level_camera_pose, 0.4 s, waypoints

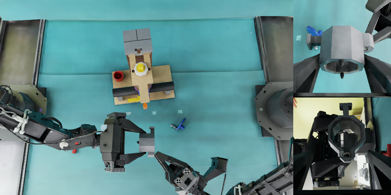R 21 623 5, -71 -1 70, -3 100 -2, 67. L -25 630 41, 86 50 -1, -1 0 -100, 50. Camera 784, -2 96 26, 100 2 0
R505656251429499570497600498067 L494658260586550499499500400050

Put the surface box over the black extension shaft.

R505657252429500570499600498067 L494658260587550499499500400008
